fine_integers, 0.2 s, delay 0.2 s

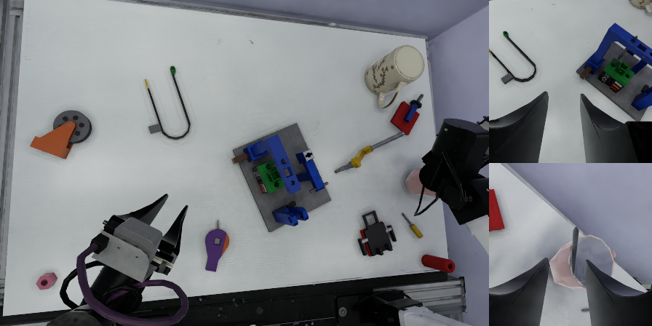R 372 -419 173, 35 -85 -39, -76 -50 42, 36. L 285 204 249, 85 -48 -20, -45 -87 19, 32. Camera 297 199 700, 12 -23 -97, -2 -97 23
37194,-41930,17294,19735,-7378,9409,3581,28532,20358,24899,21145,-3436,16419,3231

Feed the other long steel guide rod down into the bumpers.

36053,-42583,17293,19285,-7500,9330,3668,28532,20355,24909,21123,-3451,16424,3280
